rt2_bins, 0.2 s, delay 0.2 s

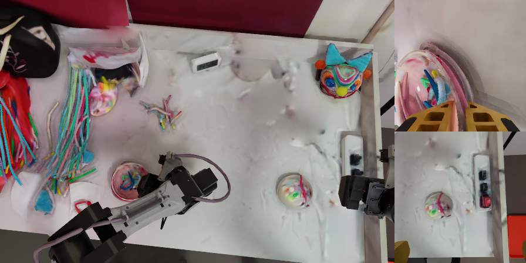R 274 -355 307, 44 -1 -90, -2 -100 0, 94. L 275 128 31, 28 56 -78, -18 -77 -61, 6. Camera 134 -20 1061, 28 3 -96, 9 -100 0

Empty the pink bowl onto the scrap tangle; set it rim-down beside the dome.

0 128 128 128 128 128 128 0 154 120 143 107 102 138 255
